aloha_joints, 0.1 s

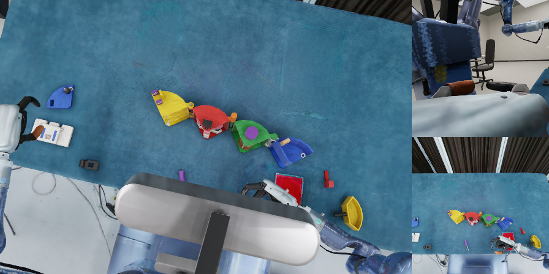R joints 38 -86 -10 -64 -124 74 97, 232 -101 149, -62 77 12, 77 63 -11, 17, tips 4 103 106, -8 120 133, -13 79 74, -29 85 66, -47 88 59. L joints -11 -58 4 -106 70 92 5, 332 440 226, 46 -38 -80, 89 23 40, 45, tips -1 97 120, 14 137 136, 23 76 92, 36 81 76, 55 87 71. Camera 216 -5 1103, 18 4 -98, 23 -97 0
[-0.195, -1.012, 0.072, -1.847, 1.216, 1.598, 0.084, 0.43, -0.001, 0.097, 0.120, 0.014, 0.137, 0.136, 0.023, 0.076, 0.092, 0.036, 0.081, 0.076, 0.055, 0.087, 0.071, 0.664, -1.505, -0.170, -1.125, -2.156, 1.292, 1.686, 0.16, 0.004, 0.103, 0.106, -0.008, 0.120, 0.133, -0.013, 0.079, 0.074, -0.029, 0.085, 0.066, -0.047, 0.088, 0.059]

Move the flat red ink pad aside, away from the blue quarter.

[-0.195, -1.012, 0.072, -1.846, 1.216, 1.598, 0.082, 0.50, -0.001, 0.097, 0.120, 0.014, 0.137, 0.136, 0.023, 0.076, 0.091, 0.036, 0.081, 0.076, 0.055, 0.087, 0.071, 0.652, -1.462, -0.150, -1.123, -2.215, 1.288, 1.452, 0.24, 0.004, 0.103, 0.106, -0.008, 0.119, 0.132, -0.013, 0.079, 0.074, -0.029, 0.085, 0.066, -0.047, 0.088, 0.059]
